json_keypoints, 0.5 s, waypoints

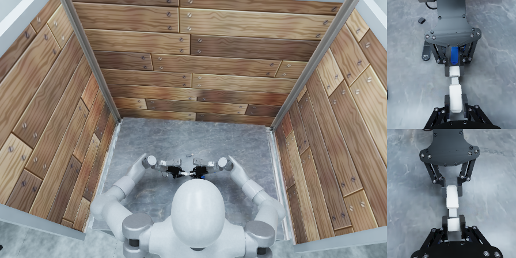R 425 36 46, -2 77 -63, 100 2 -1, 18. L 423 99 45, 4 -77 -64, -100 -5 -1, 19. Camera -88 34 1356, 55 1 -84, 5 -100 3
{"right": {"points": [427.6, -56.6, 122.4, 405.8, 35.8, 46.6, 443.9, 36.7, 46.3]}, "left": {"points": [418.4, 192.0, 121.6, 404.1, 98.5, 45.2, 442.9, 100.3, 45.6]}}

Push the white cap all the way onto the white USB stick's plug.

{"right": {"points": [427.6, -45.0, 122.4, 415.0, 47.6, 46.5, 435.0, 48.1, 46.4]}, "left": {"points": [420.5, 191.3, 122.6, 414.5, 98.5, 46.1, 434.5, 99.1, 46.4]}}
